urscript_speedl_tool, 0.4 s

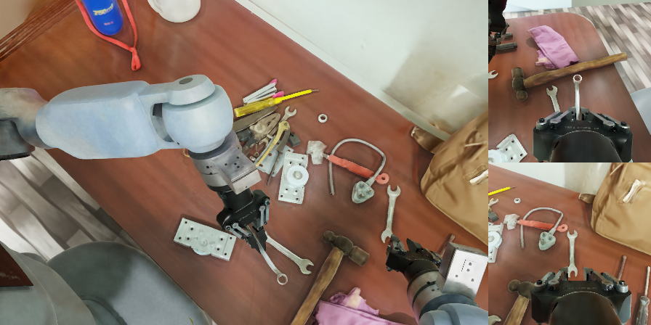R 292 691 137, 16 81 57, 97 0 -26, 27. L 32 681 119, 32 82 -48, -84 0 -55, 9. Camera 751, 0 92 39, 100 0 0

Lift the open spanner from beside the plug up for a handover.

speedl(in_tool([0.021, -0.005, 0.050, -0.01, 0.00, 0.00]), a=5) # right
rq_move(191) # right
speedl(in_tool([-0.081, 0.017, -0.057, -0.01, 0.01, 0.00]), a=5) # left
rq_move(255) # left
